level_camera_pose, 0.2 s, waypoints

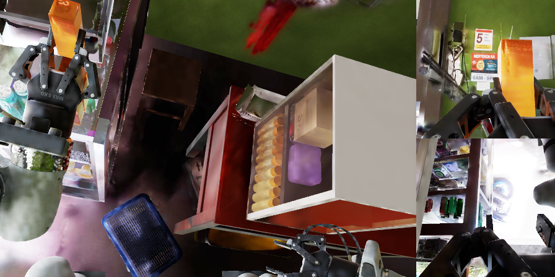R 355 716 -3, -71 64 30, -36 4 -93, 54. L -87 496 330, 14 -50 86, 98 -4 -19, 36. Camera 1751, 26 91 32, 96 -27 0
R589679249429564530464504407054 L478624332514450586598496481036

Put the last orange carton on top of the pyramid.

L478627333513449585598496482000
